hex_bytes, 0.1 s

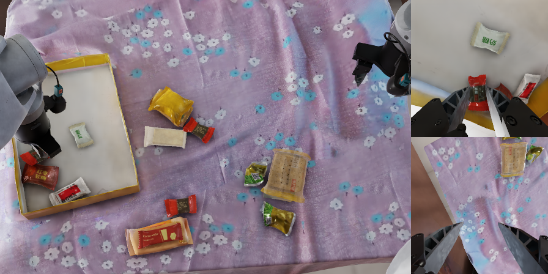R 315 668 370, 0 100 0, -95 0 32, 66. L -334 785 288, -14 98 -15, 72 0 -69, 27. Camera 825, 0 93 38, 100 0 0

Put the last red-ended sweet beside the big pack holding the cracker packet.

8008008008008008003597F980F786800800800BD0
